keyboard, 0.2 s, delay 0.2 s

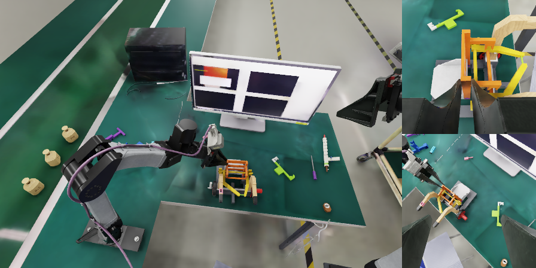R 364 393 383, -61 43 66, 79 23 57, 87. L 89 714 421, 96 27 -6, -6 1 -100, 12. Camera 869, 0 79 61, 100 0 0

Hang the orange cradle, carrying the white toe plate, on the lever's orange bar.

L> s1 x12
